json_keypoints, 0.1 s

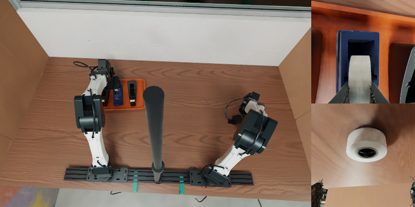R 258 -501 76, -20 -51 -84, 94 -35 -1, 85. L 493 276 95, 39 -11 -92, 16 -97 18, 18. Camera -107 17 1025, 47 1 -88, 4 -100 1
{"right": {"points": [281.7, -440.4, 177.1, 209.1, -482.8, 76.6, 307.4, -519.4, 75.8]}, "left": {"points": [446.8, 289.0, 205.4, 496.1, 257.0, 99.0, 490.0, 294.3, 92.0]}}

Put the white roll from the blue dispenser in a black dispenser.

{"right": {"points": [281.7, -440.4, 176.9, 208.9, -482.7, 76.6, 307.3, -519.3, 75.6]}, "left": {"points": [452.4, 273.3, 248.4, 500.8, 266.7, 138.3, 497.6, 286.4, 137.6]}}
